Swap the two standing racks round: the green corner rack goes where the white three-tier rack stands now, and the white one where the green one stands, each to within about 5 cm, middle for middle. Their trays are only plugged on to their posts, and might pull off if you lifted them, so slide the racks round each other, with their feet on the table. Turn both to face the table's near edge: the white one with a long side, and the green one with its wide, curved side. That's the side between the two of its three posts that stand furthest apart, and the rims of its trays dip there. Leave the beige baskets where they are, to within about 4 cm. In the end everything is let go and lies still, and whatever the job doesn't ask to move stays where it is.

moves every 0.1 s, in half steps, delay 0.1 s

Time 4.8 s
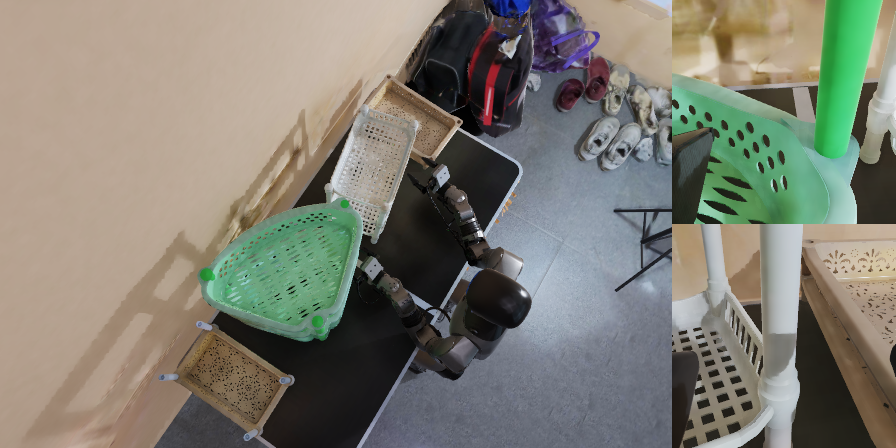C574 R561885408427506568568502573071e610881335 L506875333423516562563502578072e563881270

R483494490 L516486523506504501500
R483492490 L517488520506504501500
R484490491502494503500 L515486518506504501500
R484492491502494503500 L514488517504506502500
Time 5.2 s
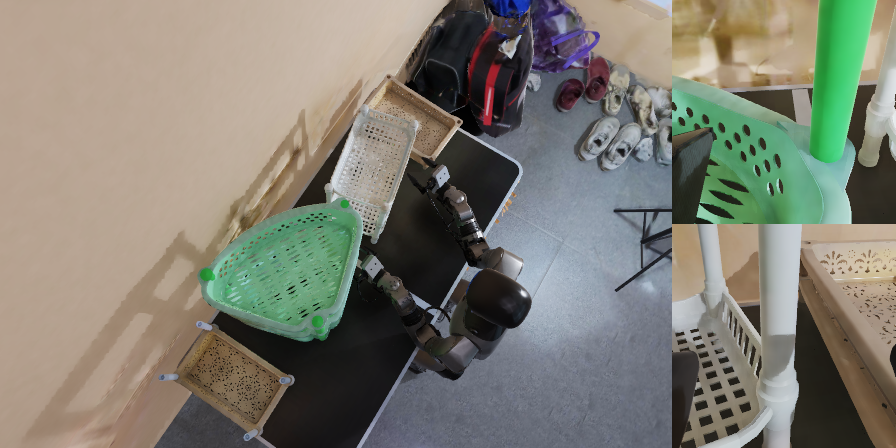C574 R561885408428506569569502572071e609881334 L506875334422516561562502578072e563880271

R483492490502494503500 L514486517504506502500
R484492491 L514486517504506502500
R483492490 L514486517504506502500
R484492491 L514486517504506502500
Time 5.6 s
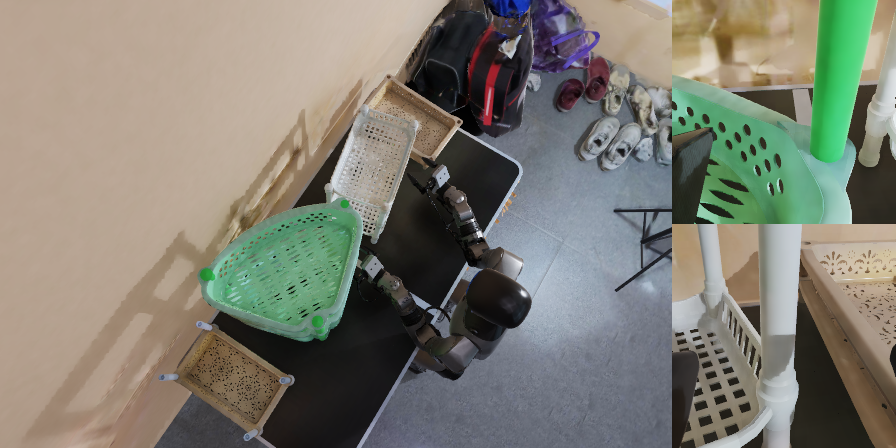C574 R561885408428506569569502572071e609881334 L506875334422516561562502579072e563880271

R483492490 L514486517504506502500
R483492490 L514486517504506502500
R484492491 L514486517504506502500
R481492491 L511490512
R483492490 L507492507
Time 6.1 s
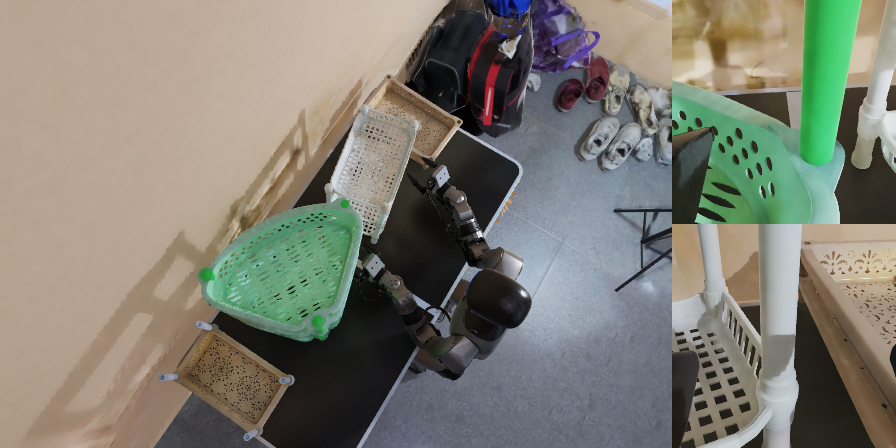C574 R561885408428506569569502572071e609881334 L508874335423515562563502577072e563880271

R483490490 L505494504
R483490490 L503496505
R484490491 L502496503
R484492491 L502496503
R484492491 L502498503
R484492491
R484492491
R484492491
R487494492
R491494494
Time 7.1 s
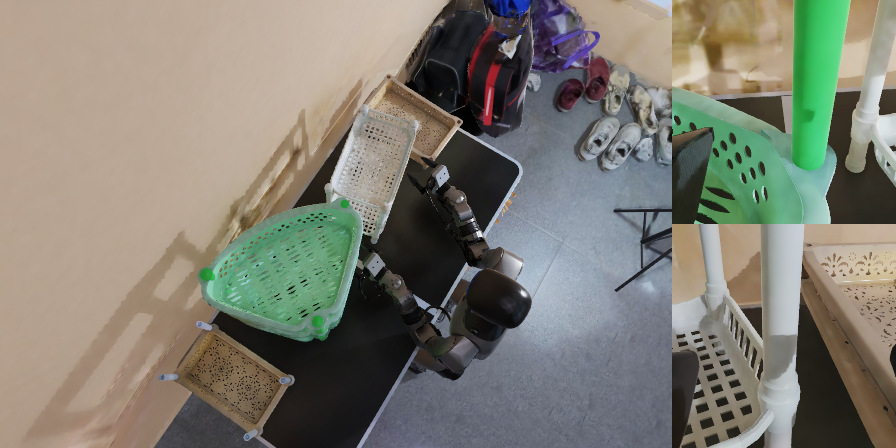C574 R560885408427505569569502573071e609881334 L508874336424514563564501577072e563880271

R493494497
R495496496
R496498498
R496498498
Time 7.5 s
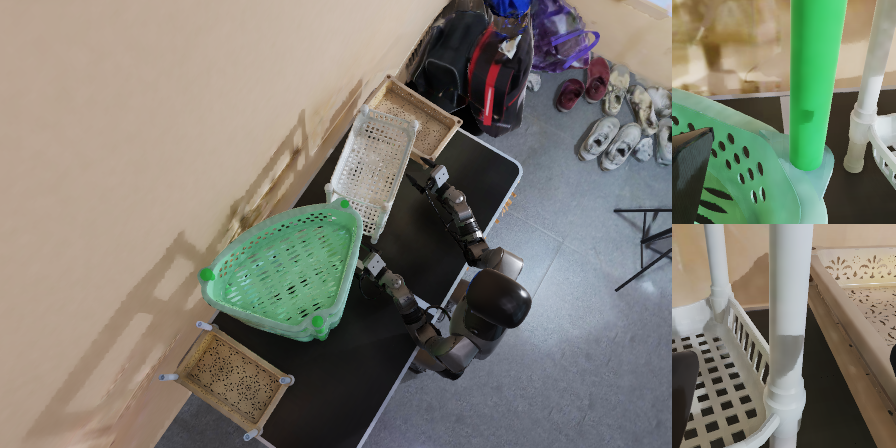C574 R560884408427504568568502573071e609881335 L508874336424514563564501577072e563880272

R496498498
R496498498500500500473e499500498 L500500500500500500473e496500498
R482500513500500500473 L485506513499500498473
R470500523500500500486 L473510524499500498486
R468506527 L468516525
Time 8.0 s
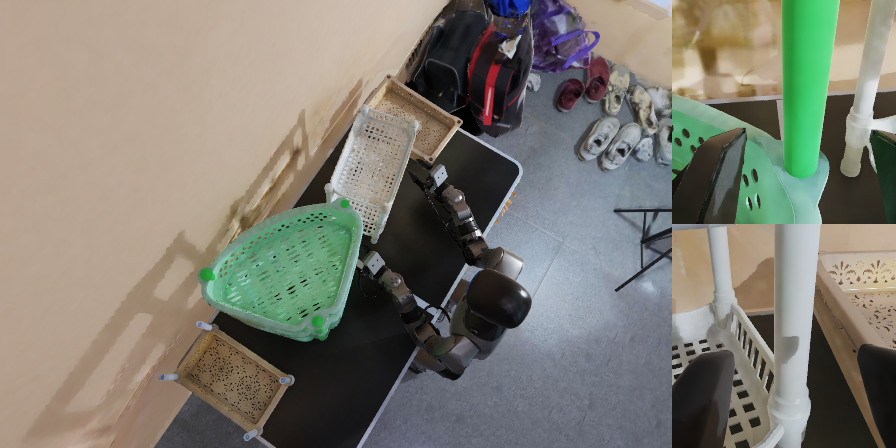C574 R557883410427503568568503573045e607880336 L506873339424514564565502576045e561879273

R483508517 L476514512
R486508515 L481512511499498496500
R483504514 L481508511
R482502515 L482508513
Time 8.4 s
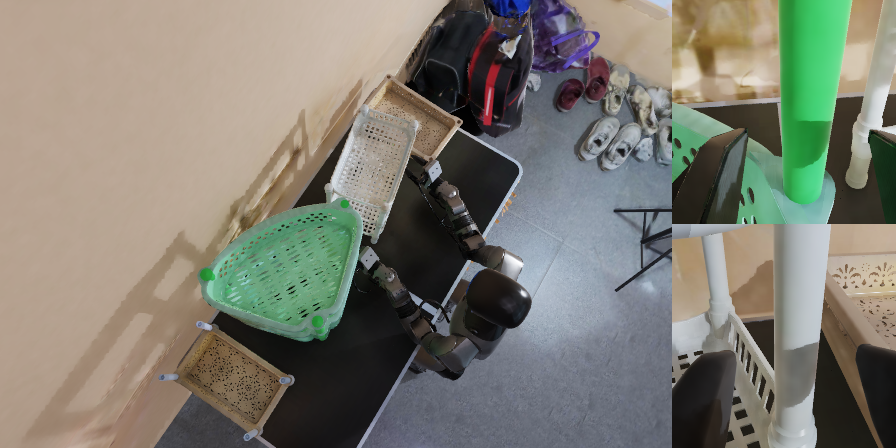C574 R554884413427504568568503573045e604877340 L503875342424515563564502577045e558877276

R484502511 L484508509
R486502512 L486506508
R486500512 L486504508
R488500511 L484504509
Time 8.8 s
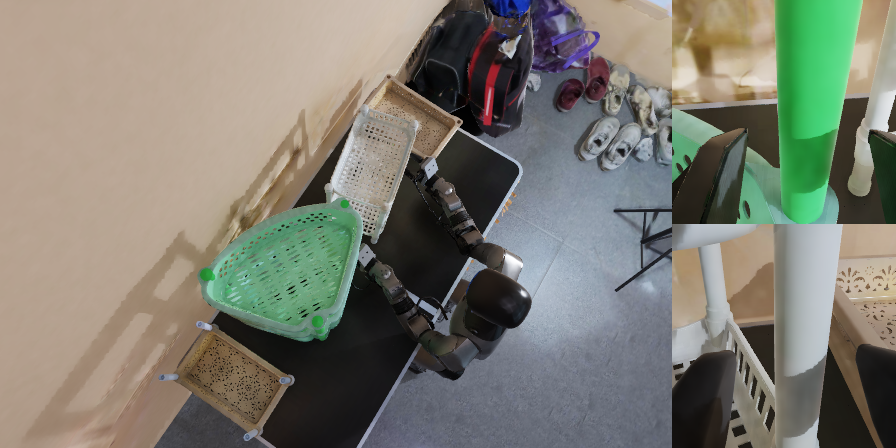C574 R552884415427504568568503573045e602875343 L500876343424516563564502577045e557876278

R489500508 L489504508
R492500503 L492502503
R496498501 L496500501
R496496501 L497496500
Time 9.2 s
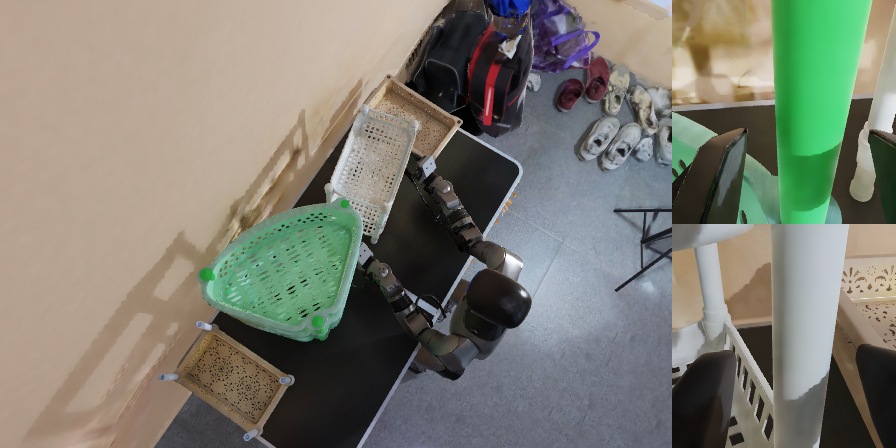C574 R551885416427505568568503573045e602874344 L499877344424516563564502577045e556875279

R496496501 L497496500
R496498501 L497496500
R497496500 L497496500
R497494500 L497496500
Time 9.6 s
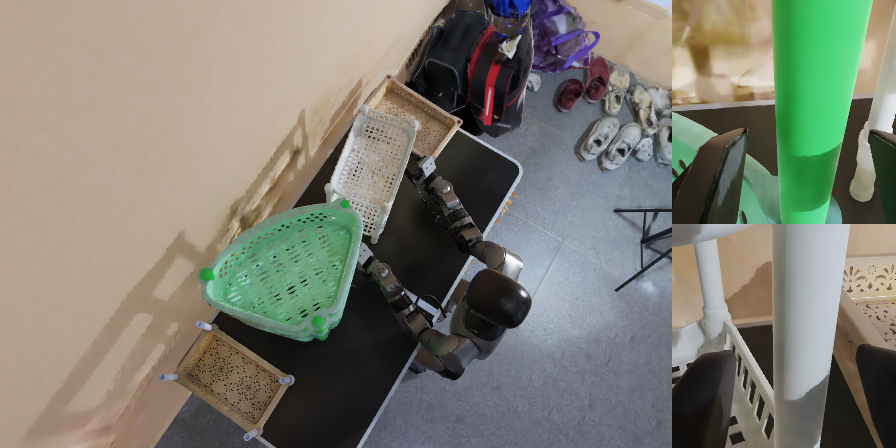C574 R551885416427505568568503573045e601874344 L499877344424516563564502577045e556875279

R497494500 L497496500
R497496500 L497496500
hold
hold
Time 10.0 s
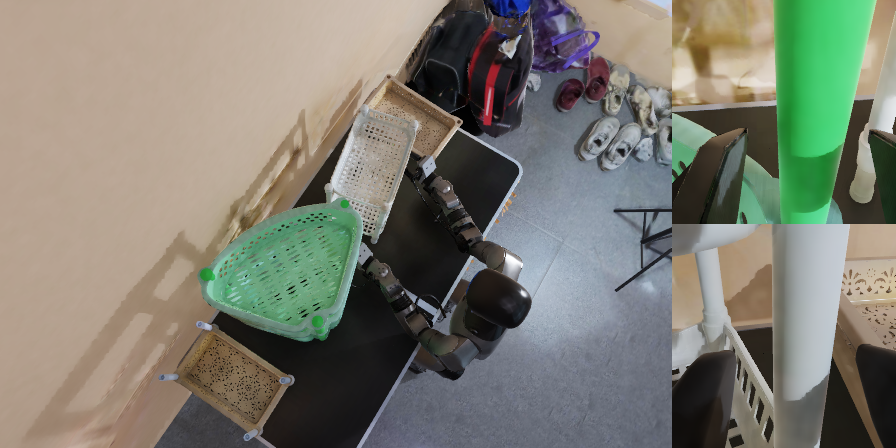C574 R551885416427504568568503573045e601874344 L499877344424516563564501577045e556875279

hold
hold
hold
hold
R498498501501502502460 L499500498499500498460
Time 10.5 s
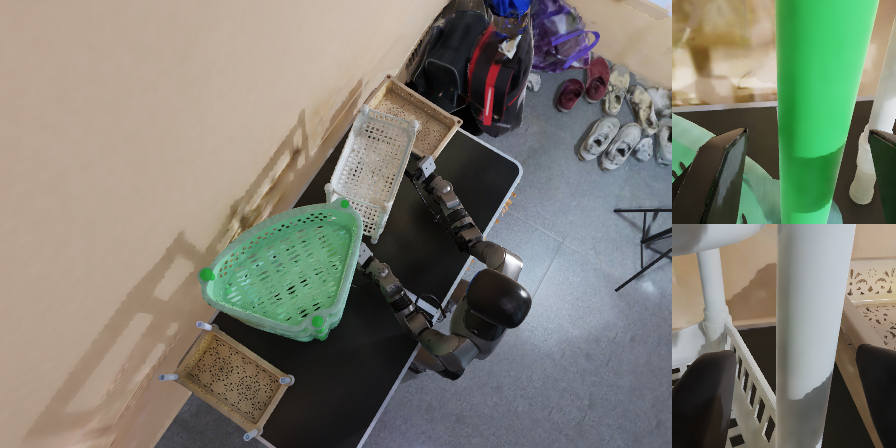C574 R550885416427505568568502573045e601874344 L499877344424516563564501577045e556875279

R498498501501502502460 L500500500499500498460
R500500500500500500471 L500500500499500498470
R499502498500498500483 L500500500500500500479
R499500498500498500483 L500500500500500500479
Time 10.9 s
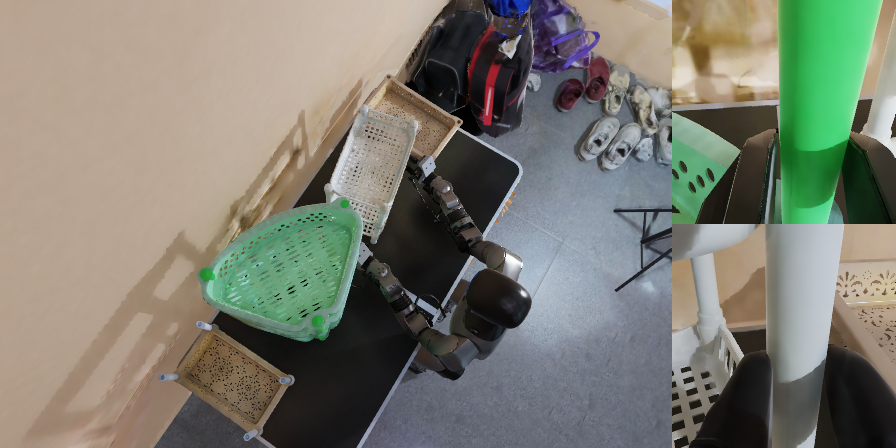C574 R550884417428504569569502572018e602875343 L499877344424516563564501577022e556875278

R500502500500500500483 L500500500500500500479
R509502491 L509500489498506501490
R520502483498502501490 L517500479497514502490
R537502469 L531500457498526501490
R550502460498504501490 L536500440498534501490
R535502470 L529500458498526501490
